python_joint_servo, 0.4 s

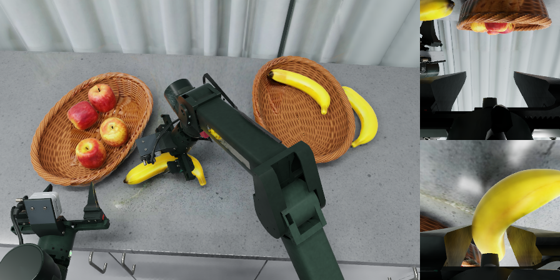R joints 32 140 121 -59 -28 -77, 388 103 42, -11 49 -86, -92 -38 -10, 45. L joints 0 22 1 14 -3 -1, 265 261 152, 99 5 -11, -6 100 -3, 79. Camera 3 -11 737, 55 1 -84, 1 -100 0
right.servo_j([0.567, 2.437, 2.104, -1.022, -0.492, -1.352])
right.gripper.move(0.045)
left.servo_j([-0.003, 0.383, 0.025, 0.243, -0.056, -0.013])
left.gripper.move(0.079)

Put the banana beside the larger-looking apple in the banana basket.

right.servo_j([0.497, 2.361, 2.274, -1.290, -0.508, -1.430])
right.gripper.move(0.000)
left.gripper.move(0.081)
